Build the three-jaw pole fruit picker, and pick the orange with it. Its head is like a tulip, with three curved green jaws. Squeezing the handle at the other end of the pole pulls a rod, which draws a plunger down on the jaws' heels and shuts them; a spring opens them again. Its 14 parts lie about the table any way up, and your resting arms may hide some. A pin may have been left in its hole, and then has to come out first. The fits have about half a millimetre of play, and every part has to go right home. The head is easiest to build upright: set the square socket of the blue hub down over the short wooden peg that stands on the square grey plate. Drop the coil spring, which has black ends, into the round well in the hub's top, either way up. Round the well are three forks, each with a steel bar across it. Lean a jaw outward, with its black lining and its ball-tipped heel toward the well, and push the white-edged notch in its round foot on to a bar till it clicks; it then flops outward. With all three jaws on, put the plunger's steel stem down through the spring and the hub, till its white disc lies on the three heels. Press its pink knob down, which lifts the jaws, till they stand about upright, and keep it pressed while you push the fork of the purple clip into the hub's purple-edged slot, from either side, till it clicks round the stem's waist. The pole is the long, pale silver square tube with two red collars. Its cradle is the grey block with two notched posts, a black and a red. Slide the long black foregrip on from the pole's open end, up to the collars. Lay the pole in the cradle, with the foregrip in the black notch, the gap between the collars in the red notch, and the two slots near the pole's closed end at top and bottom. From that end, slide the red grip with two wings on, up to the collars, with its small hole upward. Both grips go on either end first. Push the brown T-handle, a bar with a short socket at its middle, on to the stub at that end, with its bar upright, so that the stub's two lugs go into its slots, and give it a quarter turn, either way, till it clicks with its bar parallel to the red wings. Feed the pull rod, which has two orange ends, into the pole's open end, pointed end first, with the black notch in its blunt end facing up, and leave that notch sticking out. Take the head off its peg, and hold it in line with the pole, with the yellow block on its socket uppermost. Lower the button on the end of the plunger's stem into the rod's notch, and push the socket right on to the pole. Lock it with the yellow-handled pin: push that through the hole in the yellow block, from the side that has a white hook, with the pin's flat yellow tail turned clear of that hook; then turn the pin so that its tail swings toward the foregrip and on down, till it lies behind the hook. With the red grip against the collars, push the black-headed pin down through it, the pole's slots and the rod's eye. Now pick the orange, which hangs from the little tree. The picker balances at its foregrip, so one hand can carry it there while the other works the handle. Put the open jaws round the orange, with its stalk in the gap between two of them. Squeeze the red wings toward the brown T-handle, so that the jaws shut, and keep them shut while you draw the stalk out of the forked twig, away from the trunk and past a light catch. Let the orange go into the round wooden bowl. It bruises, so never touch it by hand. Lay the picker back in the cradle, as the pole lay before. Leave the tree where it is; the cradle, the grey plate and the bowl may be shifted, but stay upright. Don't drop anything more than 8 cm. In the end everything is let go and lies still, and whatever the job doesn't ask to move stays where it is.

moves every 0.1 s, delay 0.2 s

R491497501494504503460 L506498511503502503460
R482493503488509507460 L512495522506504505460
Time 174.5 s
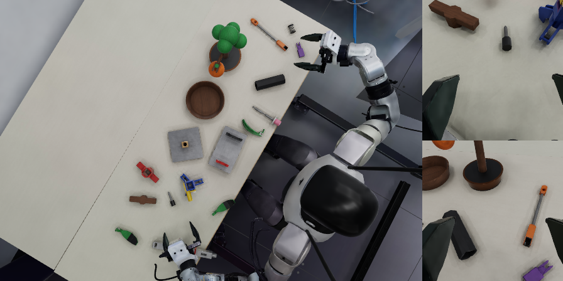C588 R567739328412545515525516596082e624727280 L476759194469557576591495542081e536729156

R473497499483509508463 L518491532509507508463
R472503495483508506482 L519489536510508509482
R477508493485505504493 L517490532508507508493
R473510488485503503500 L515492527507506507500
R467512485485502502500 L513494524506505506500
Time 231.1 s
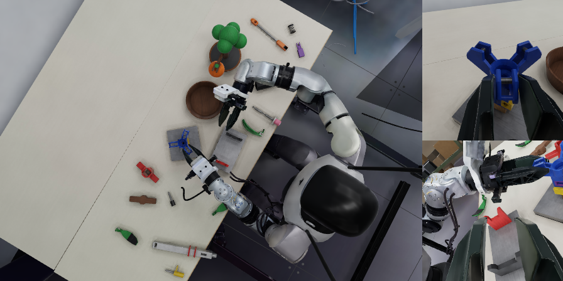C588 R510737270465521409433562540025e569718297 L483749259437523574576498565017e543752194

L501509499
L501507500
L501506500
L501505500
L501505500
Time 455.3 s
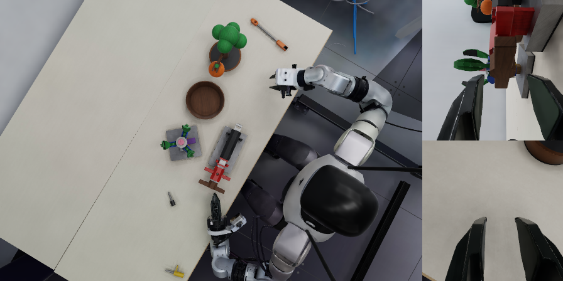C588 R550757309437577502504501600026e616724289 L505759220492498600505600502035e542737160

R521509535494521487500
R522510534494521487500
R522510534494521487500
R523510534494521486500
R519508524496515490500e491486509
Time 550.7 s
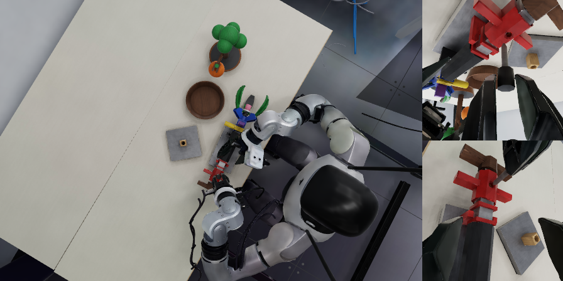C588 R514743246444559442418450529068e577738287 L503741234483587546406500467013e507711175

hold
L497502499498501499490
L495504498496503497490
L494504498495503496490
L497503499497502497490
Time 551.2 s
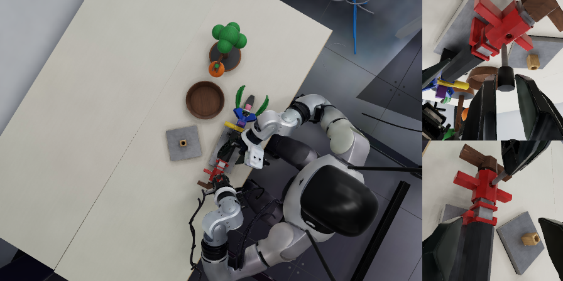C588 R514743246444559442418450529068e577738287 L503741233484588545405500467013e507711175

hold
hold
hold
hold
hold
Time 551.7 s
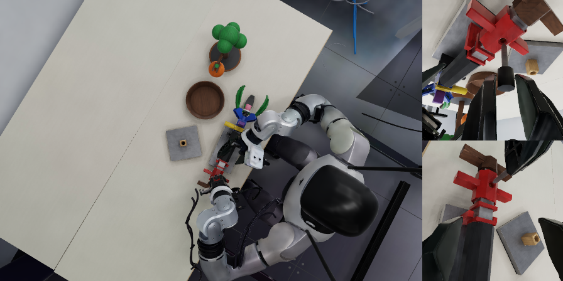C588 R514743246444559442418450529068e577738287 L502742233487590542405501469013e506711177

L500499500500501499490
L500500500
L500502501
L500504501
L498506500
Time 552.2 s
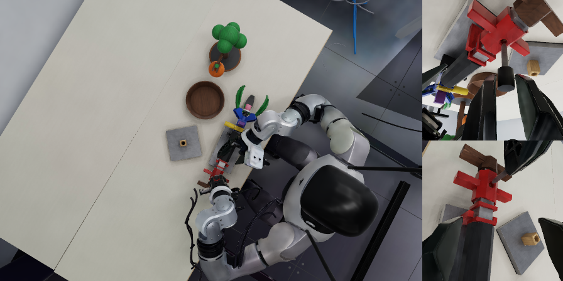C588 R514743246444559442418450529068e577738287 L502743233489590542405502470013e506711177

L497506500
L498504502e500497498
L500502503e499493499
L500502503
L501502503
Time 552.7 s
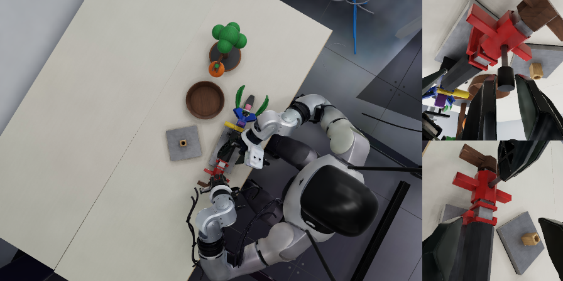C588 R514743246444559442418450529068e577738287 L502745234489590543405503470013e506713177

L500504502
L500506502
L499506501
L499506500
L499507500e501499497
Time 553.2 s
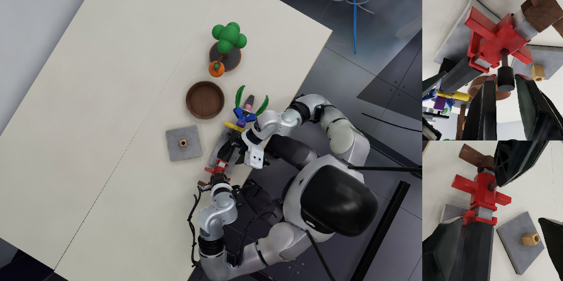C588 R514743246444559442418450529068e577738287 L503746234489590542405503470013e506712177

L499506500e501496496
L499506501
L499507501
L499506500
L499506500
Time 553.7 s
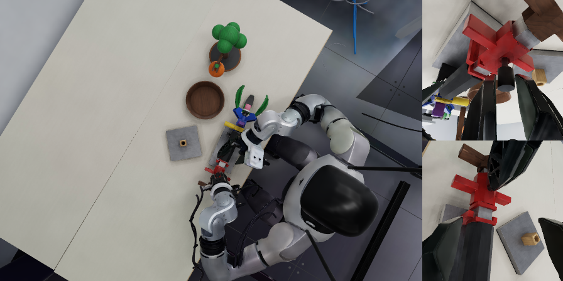C588 R514743246444559442418450529068e577738287 L503749234489590542405503470013e506713176

L498506501
L498506501e501498498
L498503500e500495497
L500500500
hold
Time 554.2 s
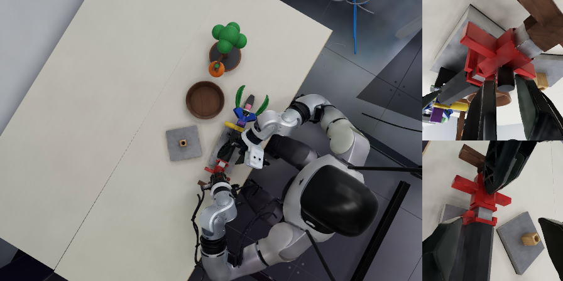C588 R514743246444559442418450529068e577738287 L503751235489590543405503470013e507714176

hold
hold
hold
R502502504505504500476 L500500500500500500514
R503504508510507500476 L500500500500500500510
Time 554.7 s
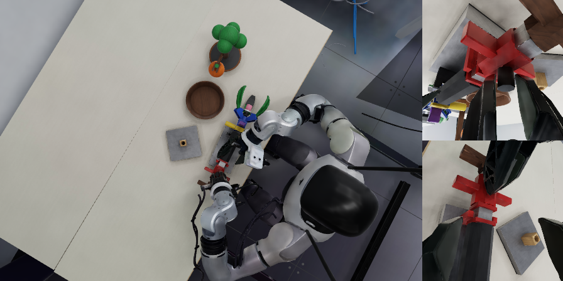C588 R514743246444559442418450529068e577738287 L503751235489590543405502470013e507713176

R504506511514510502486 L500500500500500500507
R504509513515512503500
R506511513514512505500 L500494497
R506511512512511506500 L501489494
R505509509509508506500 L502488495e502483492
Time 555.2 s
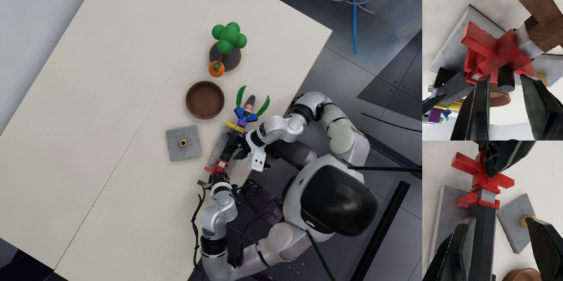C588 R516745249438567459422445530045e578736288 L503751234489590542405502470023e507712175

R504507507506506505500 L502490497e502485494
R503506506504504504500 L503493498
R503507505504504504500e512508494 L503495498
R503506504504504504500e512509493 L502494498
R503505504504504504500 L502494497
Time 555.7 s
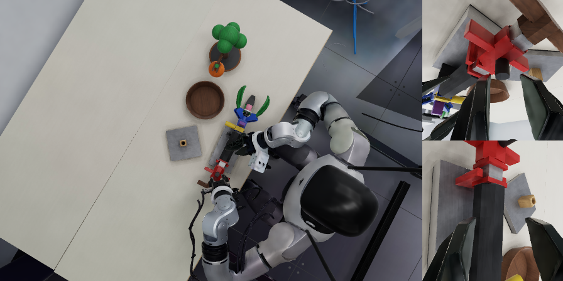C588 R518750252430566474429437531045e581737288 L503747232488590542405502470023e507707173

R503506505504503503500 L501494497
R502504503503502503500 L501495499
R501502501 L500497500
hold
hold
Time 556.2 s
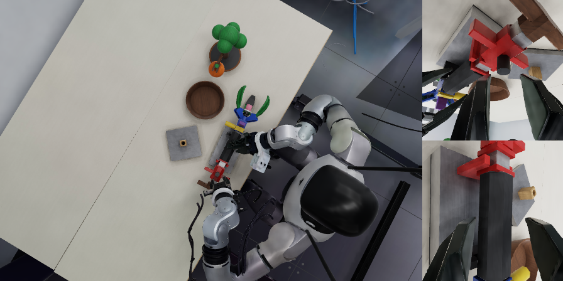C588 R518752254426564480433432531045e585740286 L504745231489590542405503470023e508705172

hold
hold
hold
hold
hold
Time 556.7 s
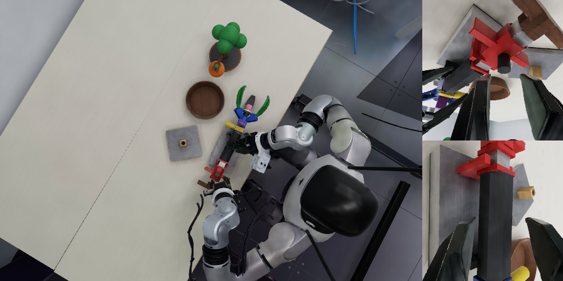C588 R519752254425564480434432531045e585740286 L504745231489590543405502470023e508705172

R496504499499500499500
R493508498
R491511498
R493507500
R494506500
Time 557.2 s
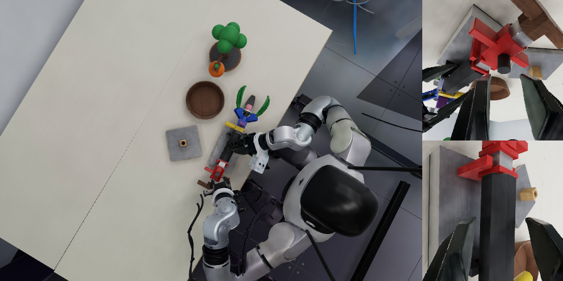C588 R517754253426564480433432531045e585740285 L504745231489590543405503470023e508705172

R494505499
R493505499
R493505498499500499500
R493505498
R494504499
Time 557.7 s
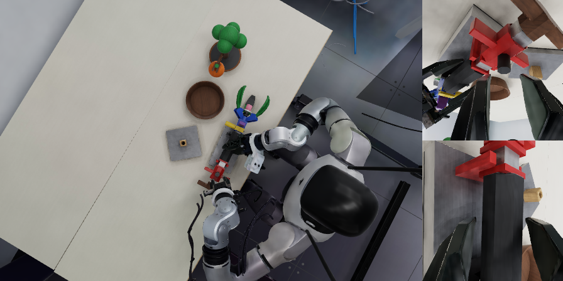C588 R515757253426565480433433531045e584741284 L504745231489590543405503470023e508705172

R496501500
R498499500
R498498500500500500475
R499498500500500500475
R499499500500500500486e501502497
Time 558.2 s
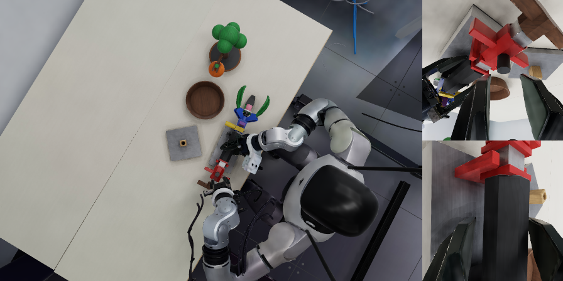C588 R513758253427565480432433531040e583741284 L504745231489590543405502470023e508705172

R499499500500500500489
R499499500500500500489
R500499500500500500489
hold
hold
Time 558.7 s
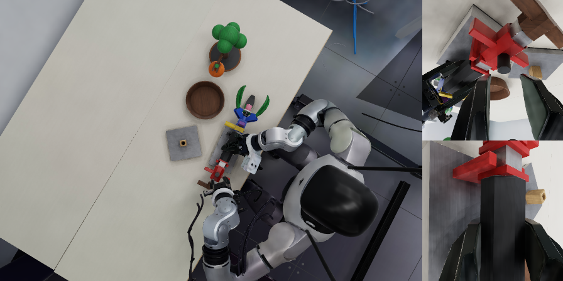C588 R513758253427565480432434531031e583742283 L504745231489590543405502470023e508705172

hold
hold
R498486501
R497473502
R486469509500502502490
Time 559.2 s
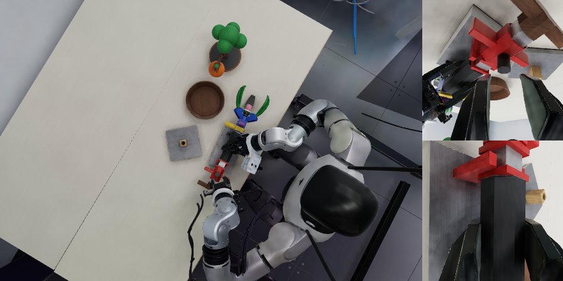C588 R513758253428566480432434531031e582742283 L504745231489590543405502470023e508705172

R475471516500505504490
R472479520500506502490
R472478518498506503490
R471473515496506505490
R471469512495506507490
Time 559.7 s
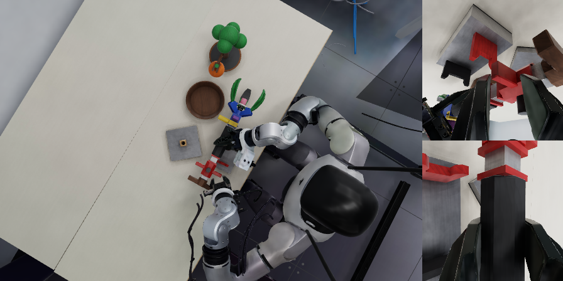C588 R506748257426565484434433534031e573737285 L504745231489590543405502470023e508705172

R470468510495505506490 L498498501503498496540
R470468509495504505490 L495496502507495492540
R470468509495503505490 L492493503509493490539e507497490
R469470511494504505490 L490491505510493491520e507495491
R468470513493504505490 L490490506510493491508
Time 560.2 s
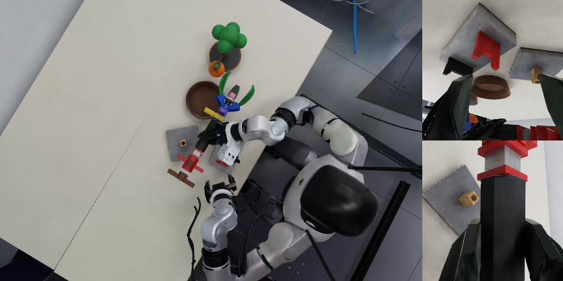C588 R494736261421559484441432543031e564732284 L504745231494589546406510467062e509706171

R468470514492504505490 L492492506510493490500
R467474517489504506490 L490491505510492489500
R465478521487505507490 L490490505511492489500
R469482520488504507490 L490490505510492491500
R470484521489505508490 L490489505511491489500
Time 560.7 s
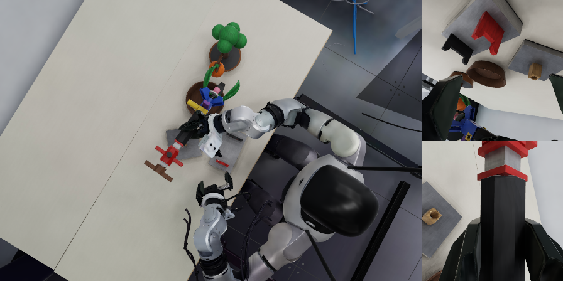C588 R480726266417553482447435554031e556726281 L501743233503582557413530460075e511705167

R470485522490506508490 L489488506513491487500
R479486515493504507490 L488487506515490485500
R490488507497501505490 L488486507515489485500
R496487499499499504490 L487486507515489485500
R497487498500499504490 L489484508516490484500
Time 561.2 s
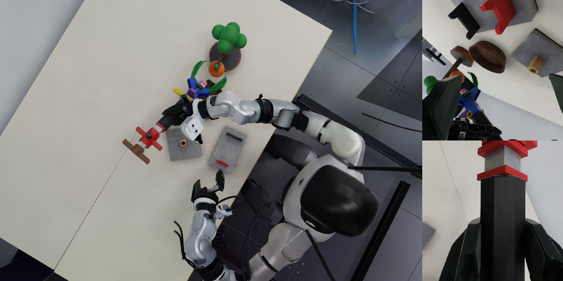C588 R470725275413545482456441568031e552722280 L497741234509571570427553456075e513707165

R497487499500500504490 L488485507516489483500
R497486497501499504490 L488485507516489483500
R498488498501499503490 L489485507516489483500
R499492498 L489484507516490484500
R500496499 L488484506515490484500
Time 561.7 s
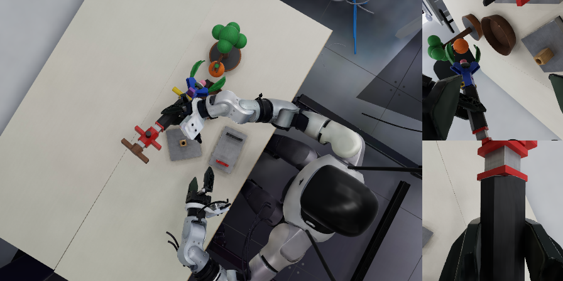C588 R469723275412543482457441568031e552722280 L493737236511553584451576458075e514710164

L488484506515489484500
L489485505515489483500
L489486505515489483500
L488485506516489483500
L488486505515490483500
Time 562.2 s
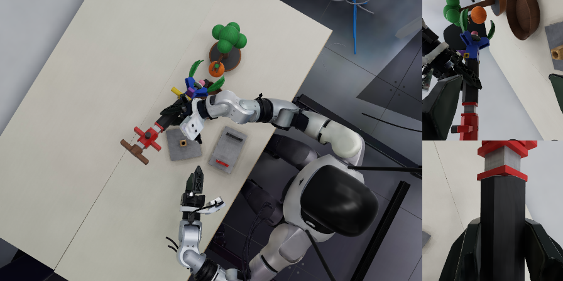C588 R469721275411542481457440567031e551721280 L489733239507532594477593470075e515713164

L488486505515490483500
L487487504515489483500
L488487504515489483500
L489486505515490483500
L489485505515490483500
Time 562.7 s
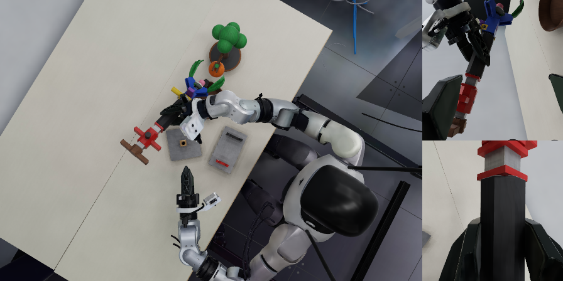C588 R469721275411542481457440567031e551721280 L485729242496512599505599488075e517717164

L489486505515490483500
L489487504515490483500
L489487504515490483500
L489486504515490484500
L489486504515490484500
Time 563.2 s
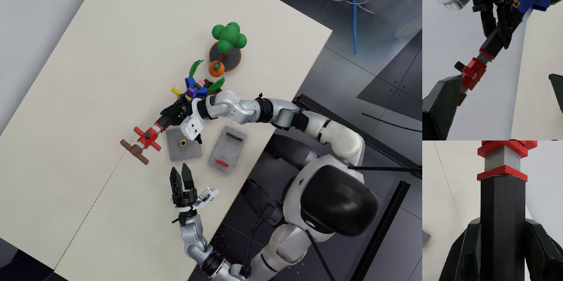C588 R469721275411542481457440567031e551721280 L479724244479493597531594514075e518722164

L489486504515490483500
L489487503514490483500
L489487503514490483500
L489487503514490484500
L490486504515490484500
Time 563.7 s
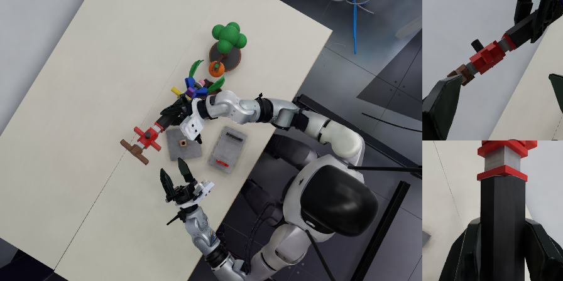C588 R469721275411542481457440567031e551721280 L475719247462482591548580536075e520727166

L490486504515490484500
L494490503510494490500
L495492502508495491500
L495491502508495491500
L496490503510494490500
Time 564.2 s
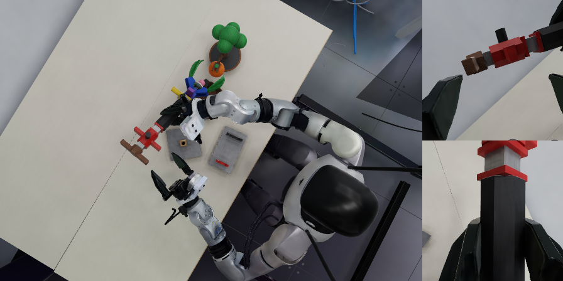C588 R469721275411542481457440567031e551721280 L470715248445477580556561556075e519731170

L496490503509495491500
L496491503509495491500
L496491503509495491500
L498493502507496493500
L500494502504498497500
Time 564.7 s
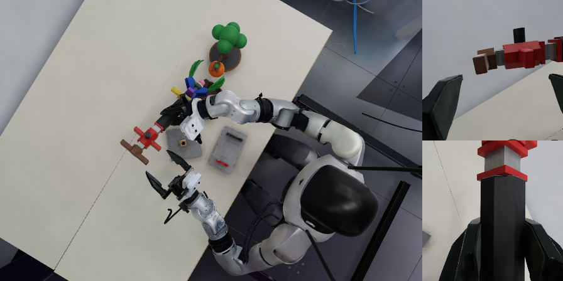C588 R469721275411542481457440567031e551721280 L467712249433477571558543569075e518733174

L502495502
L503495502
L503495502
L504495502
L503496502
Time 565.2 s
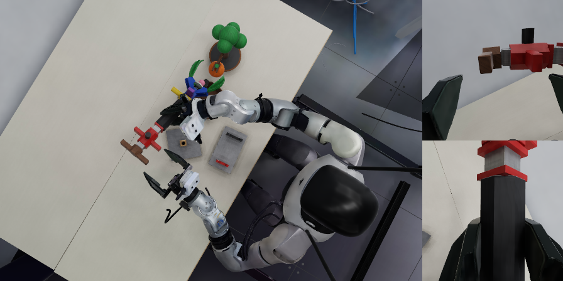C588 R469721275411542481457440567031e551721280 L466711249430477568558539572075e518734176

L502497501
hold
hold
hold
hold
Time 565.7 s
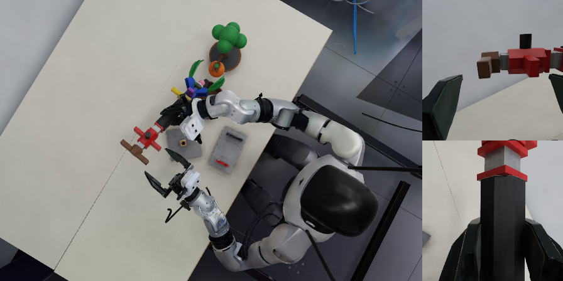C588 R469721275411542481457440567031e552721280 L467710250431476569558539572075e518734176

hold
R502502500499499502490 L502500503
R505503501499499503490 L504500505
R507503502499499503490 L505502508500501499500
R508502504 L505505510499501497500
R508502505 L504506513
R509505506 L504506515
R509506508 L503507516
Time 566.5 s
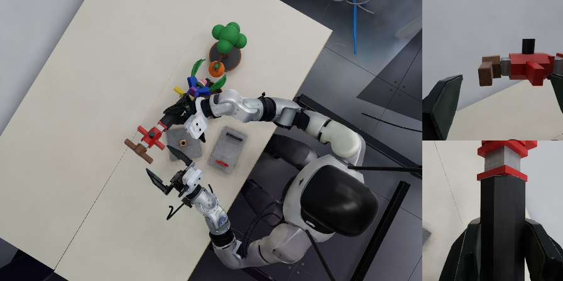C588 R471722276410540481458438567031e554724281 L468710252431476569559537572075e517735178

R508506508 L501508514
R505503505 L500507510
R504503504 L500506509
R504503504 L500505509
R505505505 L500505509
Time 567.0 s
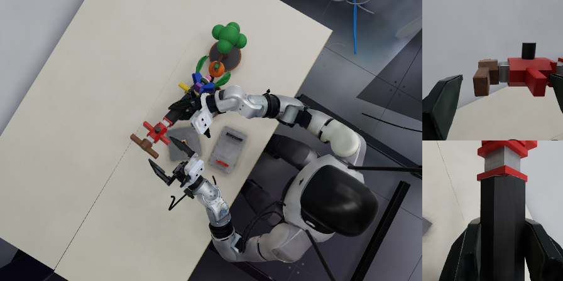C588 R474724279410540481458438567032e557726283 L469711258431477569560536572075e516736183

R504504503 L500504506
R503503503 L500504506
R504503504 L500504508
R504504505 L499504509
R503504503 L499504506
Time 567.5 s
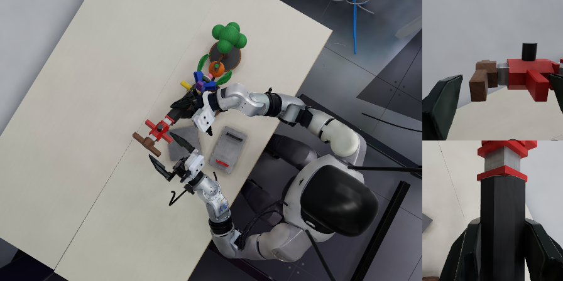C588 R476725280410540481458438567032e558727284 L469711261431477569560536572075e515736185

R502502501 L500503503
R501502501 L501502502
R501502501 L501501502
R501503501 L501501502
R501503501 L501501502
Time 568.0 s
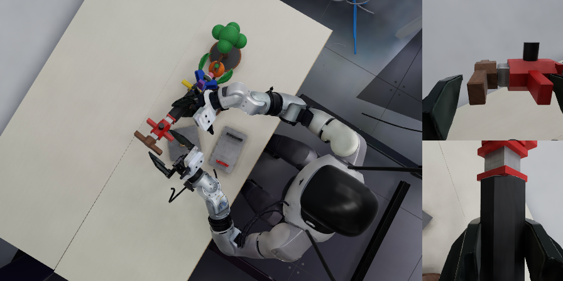C588 R476725281410539480458438567032e559727284 L469712263431478569560537571075e515736187

R501502501
hold
hold
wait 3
R500500501 L499500501500500500484
R500500502 L499500501500500500484
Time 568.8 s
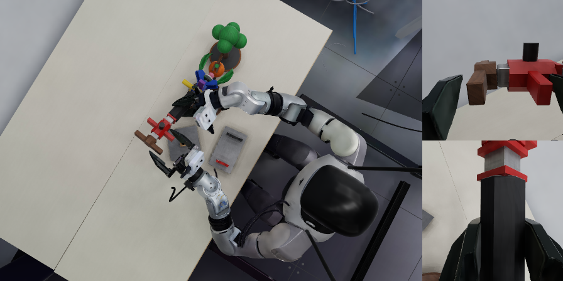C588 R477726281410539480458439567032e559728284 L469712263431478569559537571075e515736187

R500500502 L500500501500501500488
hold
R501501502 L500499501501500500495
R501500503 L500499501501500500495
R502500504 L501499501500500500493
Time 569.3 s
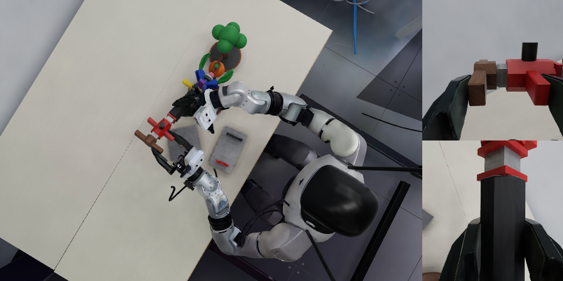C588 R477726282410539480458439567032e559728284 L469713263431478569560537571058e514736187

R502500504 L501498501500500501494
R503500504 L501499502500500500492
R503500504 L501498502500500500493
R502500503 L501498501500500500489
R501499502 L501499500500500500490
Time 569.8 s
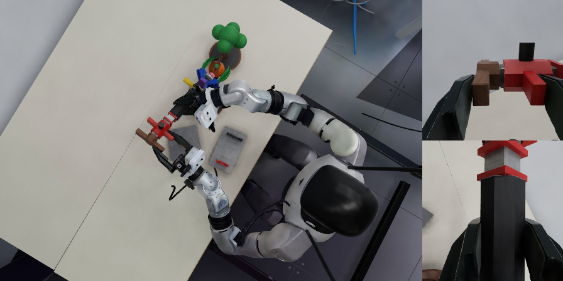C588 R477726283410540480458439567032e560728285 L469712264432478570560537571052e514736188

L501499500501500500492
L500498500501500500493
L500498500501500500493
R499499499 L500498498500500500490
R498499497 L499498496
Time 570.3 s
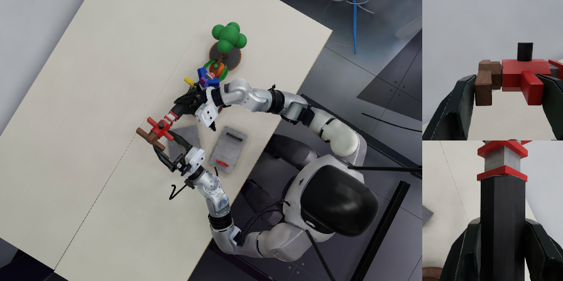C588 R478726283410540480458439567032e560728285 L470712264432478570560537571049e514736188

R498498495 L498498494
R497498494 L497498493
R497498493 L496498492
R496498492 L496498491
R496498492 L496498490
